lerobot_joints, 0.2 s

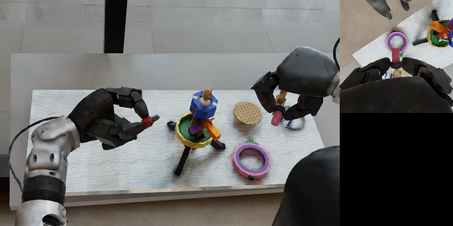R joints -70 -72 61 -6 -1 -9 20, 316 -107 215, -8 5 -100, 50 87 1, 18, tips -19 86 122, -17 112 114, -53 60 56. L joints -24 46 -15 20 -57 11 -51, 282 129 218, -48 -83 26, 87 -47 12, 10, tips 1 73 125, 0 90 128, 42 40 58. Camera -135 202 780, 61 -16 -78, -8 -99 14
{"right_j1.pos": -69.8, "right_j2.pos": -71.7, "right_j3.pos": 60.9, "right_j4.pos": -5.6, "right_j5.pos": -1.2, "right_j6.pos": -8.6, "right_j7.pos": 20.3, "right_grip.pos": 19, "right_thumb_x.pos": -19.0, "right_thumb_y.pos": 86.4, "right_thumb_z.pos": 122.3, "right_index_x.pos": -17.1, "right_index_y.pos": 111.7, "right_index_z.pos": 114.3, "right_middle_x.pos": -53.4, "right_middle_y.pos": 59.9, "right_middle_z.pos": 56.5, "left_j1.pos": -24.0, "left_j2.pos": 46.0, "left_j3.pos": -14.8, "left_j4.pos": 20.3, "left_j5.pos": -57.2, "left_j6.pos": 10.6, "left_j7.pos": -50.8, "left_grip.pos": 11, "left_thumb_x.pos": 0.8, "left_thumb_y.pos": 73.5, "left_thumb_z.pos": 125.2, "left_index_x.pos": -0.3, "left_index_y.pos": 90.3, "left_index_z.pos": 128.0, "left_middle_x.pos": 42.3, "left_middle_y.pos": 40.4, "left_middle_z.pos": 58.4}

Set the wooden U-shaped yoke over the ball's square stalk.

{"right_j1.pos": -80.8, "right_j2.pos": -63.6, "right_j3.pos": 60.0, "right_j4.pos": -10.4, "right_j5.pos": 4.7, "right_j6.pos": 10.0, "right_j7.pos": 30.7, "right_grip.pos": 0, "right_thumb_x.pos": -19.0, "right_thumb_y.pos": 86.4, "right_thumb_z.pos": 122.3, "right_index_x.pos": -17.1, "right_index_y.pos": 111.7, "right_index_z.pos": 114.3, "right_middle_x.pos": -53.3, "right_middle_y.pos": 59.9, "right_middle_z.pos": 56.4, "left_j1.pos": -24.0, "left_j2.pos": 46.0, "left_j3.pos": -14.8, "left_j4.pos": 20.3, "left_j5.pos": -57.2, "left_j6.pos": 10.6, "left_j7.pos": -50.8, "left_grip.pos": 0, "left_thumb_x.pos": 0.8, "left_thumb_y.pos": 73.5, "left_thumb_z.pos": 125.2, "left_index_x.pos": -0.2, "left_index_y.pos": 90.7, "left_index_z.pos": 128.1, "left_middle_x.pos": 42.3, "left_middle_y.pos": 40.4, "left_middle_z.pos": 58.4}
